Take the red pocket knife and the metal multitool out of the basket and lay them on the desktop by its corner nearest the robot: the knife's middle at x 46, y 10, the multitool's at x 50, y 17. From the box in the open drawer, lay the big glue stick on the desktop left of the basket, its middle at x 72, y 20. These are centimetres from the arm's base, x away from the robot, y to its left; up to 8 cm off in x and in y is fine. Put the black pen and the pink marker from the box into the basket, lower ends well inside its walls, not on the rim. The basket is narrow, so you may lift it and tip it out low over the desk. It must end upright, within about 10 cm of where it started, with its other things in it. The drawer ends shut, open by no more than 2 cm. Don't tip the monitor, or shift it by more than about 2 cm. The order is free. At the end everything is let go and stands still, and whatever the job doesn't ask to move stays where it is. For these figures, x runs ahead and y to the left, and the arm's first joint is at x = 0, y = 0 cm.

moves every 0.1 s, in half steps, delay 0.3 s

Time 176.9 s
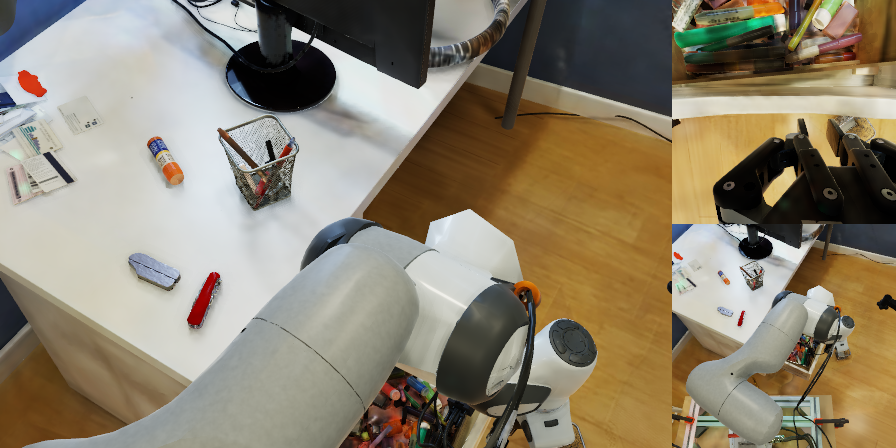C551 R571797377490599507552499586027e520638340

R418496541510498520500
R400494551513498523500
R413494543510496520500
R405492545511496522500
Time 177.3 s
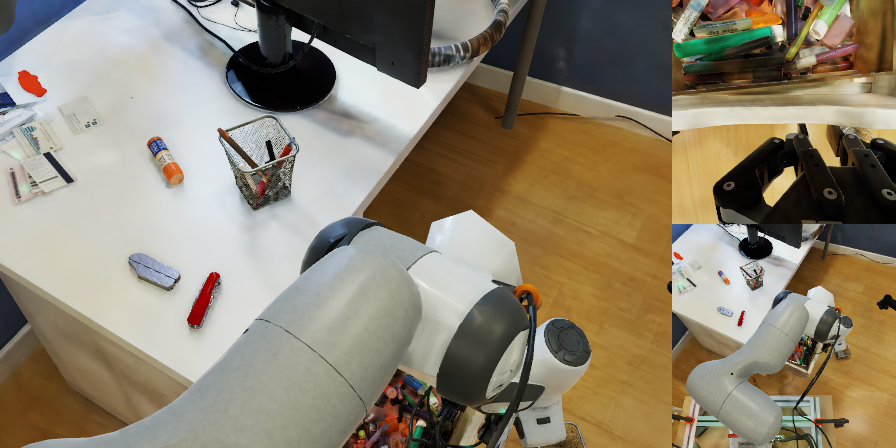C551 R567797380487599509552499585027e520638340

R401490544511496524500
R413490536509496522500
R406490541512496526500
R400490542512496528500
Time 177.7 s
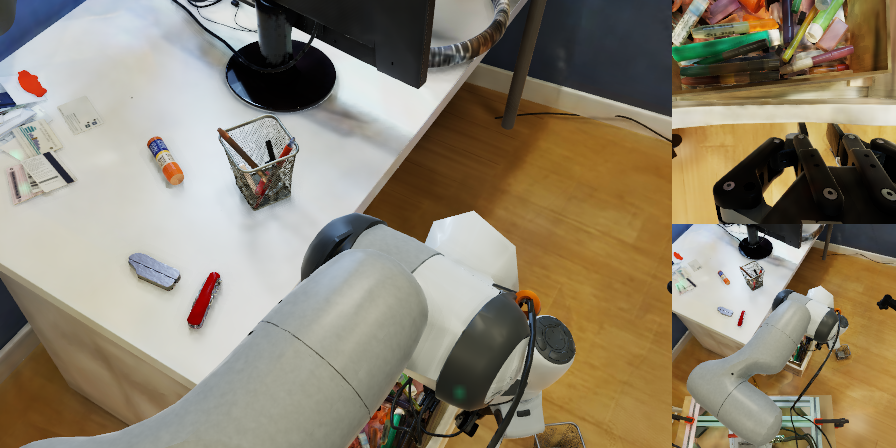C551 R557798386481597514553498585027e520638340

R411490537512496526500
R406490541512496526500
R399490545512496528500
R411492537511496524500
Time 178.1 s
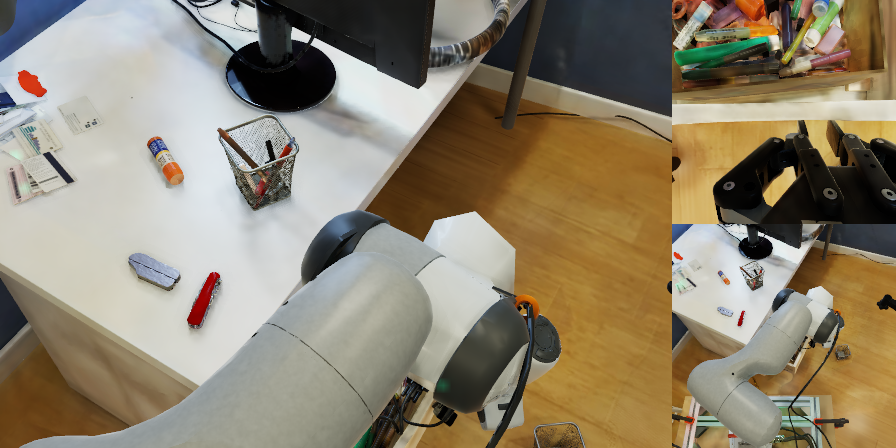C551 R549798391475595518553498585027e520638340

R404492543512496526500
R399494547512496528500
R411494539511496524500
R405496545512496526500
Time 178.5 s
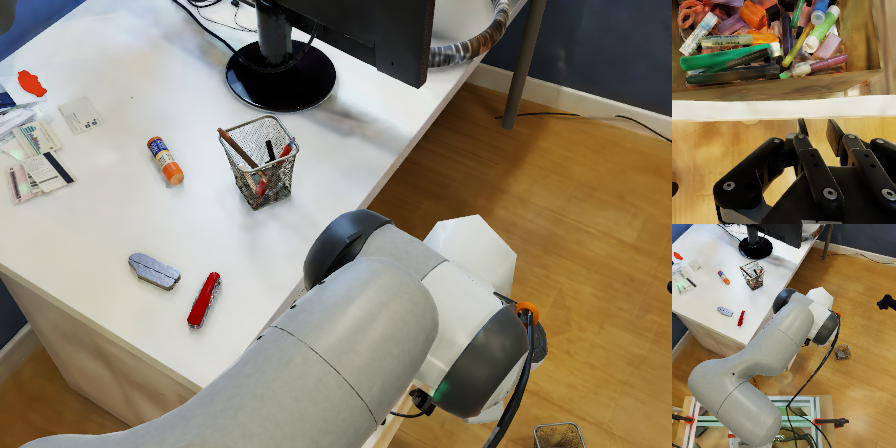C551 R538798398467591523553498585027e520638340

R400496549514496527500
R412496541511496524500
R407496545514496525500
R402496548514494527500
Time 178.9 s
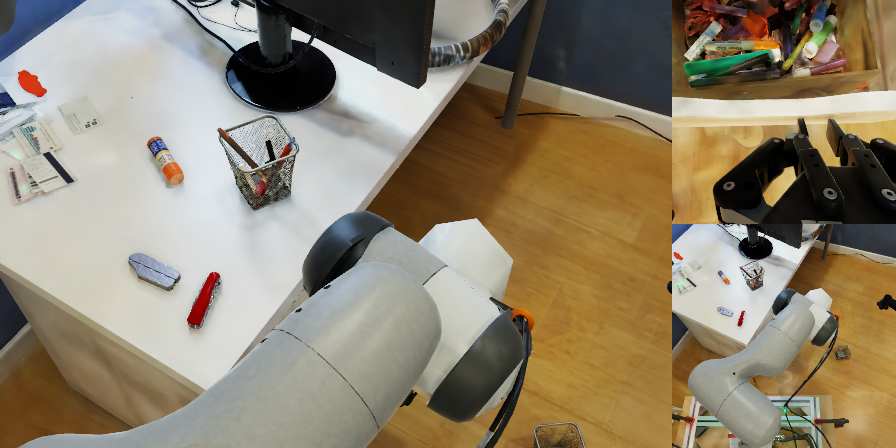C551 R528798403460588527553498585027e520640340

R417496537513496523500
R416496540513496523500
R416496540513496523500
R421496536513496521500
